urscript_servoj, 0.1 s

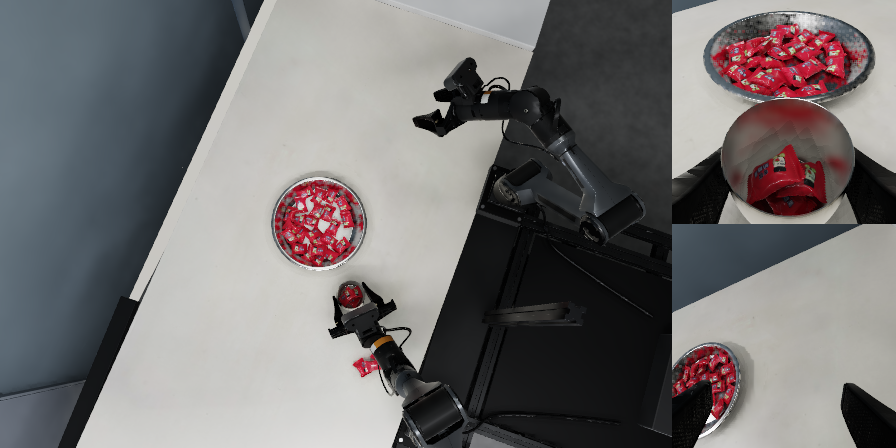R joints -36 52 -42 40 52 -27, 253 -335 280, 75 7 -66, -25 -89 -38, 88. L joints -36 100 -12 0 -56 1, 271 76 61, 63 -62 -47, -70 -71 0, 69. Camera 282 164 1463, 6 -16 -98, -93 -35 0
servoj([-0.6247, 0.9039, -0.7391, 0.6977, 0.9136, -0.4796]) # right
rq_move(31) # right
servoj([-0.6318, 1.7502, -0.2158, 0.0026, -0.9825, 0.0175]) # left
rq_move(78) # left

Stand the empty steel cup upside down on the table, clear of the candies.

rq_move(30) # right
servoj([-0.6888, 1.5438, -0.3265, 0.0056, -0.6642, 0.1179]) # left
rq_move(105) # left
